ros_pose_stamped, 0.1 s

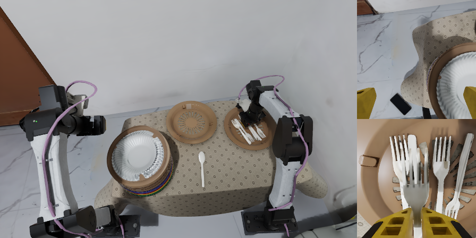R 422 -294 66, 4 0 -100, 39 -92 2, 9. L 278 362 317, 50 2 -87, 2 -100 -1, 94. Camera -118 43 943, 55 0 -83, -3 -100 -1
right_pose: {position: {x: 0.4217, y: -0.2942, z: 0.0656}, orientation: {x: 0.980, y: 0.199, z: 0.020, w: 0.004}}
right_gripper: {position: 0.0091}
left_pose: {position: {x: 0.2783, y: 0.3616, z: 0.3174}, orientation: {x: -0.966, y: -0.010, z: -0.258, w: 0.007}}
left_gripper: {position: 0.0944}

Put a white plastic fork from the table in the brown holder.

right_pose: {position: {x: 0.4258, y: -0.3053, z: 0.0494}, orientation: {x: 0.978, y: 0.208, z: -0.001, w: 0.003}}
right_gripper: {position: 0.0000}
left_pose: {position: {x: 0.2782, y: 0.3616, z: 0.3175}, orientation: {x: -0.966, y: -0.010, z: -0.258, w: 0.007}}
